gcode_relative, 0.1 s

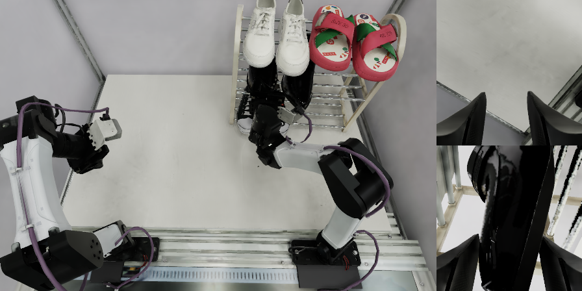R 461 -102 255, 97 -24 5, 3 -10 -99, 53. L 203 360 239, 37 -33 -87, -84 -52 -16, 35. Camera -119 15 861, 51 1 -86, 2 -100 -1

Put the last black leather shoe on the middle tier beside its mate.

T1 G91 G1 X0.3 Y-0.3 Z-6.3 A0.0 B0.2 C0.1 S14.3
T2 G91 G1 X0.0 Y0.0 Z0.0 A0.0 B0.0 C0.0 S34.5
